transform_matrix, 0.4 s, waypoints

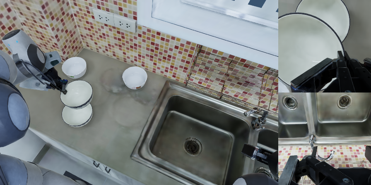R 347 -303 379, 44 0 -90, 0 100 0, 88. L 369 511 165, 3 -24 -97, -16 96 -24, 5. Camera 65 -30 962, 48 22 -85, 42 -91 0
right matrix: -0.897 0.004 0.443 0.347 0.005 1.000 0.001 -0.303 -0.443 0.003 -0.897 0.379; gripper: 0.088
left matrix: -0.987 -0.156 0.026 0.369 -0.158 0.957 -0.243 0.511 0.013 -0.244 -0.970 0.165; gripper: 0.005

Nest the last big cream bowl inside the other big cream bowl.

left matrix: -1.000 0.001 0.001 0.330 0.001 0.971 -0.240 0.512 -0.001 -0.240 -0.971 0.107; gripper: 0.000
